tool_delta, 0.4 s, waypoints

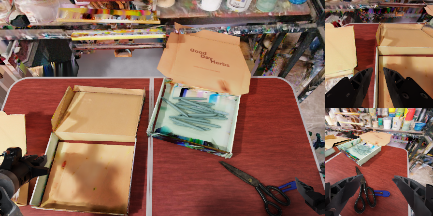R 412 669 148, -29 59 75, 94 1 35, 79. L -391 741 228, 4 76 65, 100 -1 -5, 25. Camera 835, 0 88 48, 100 0 0

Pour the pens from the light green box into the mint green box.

L517495453501500501501
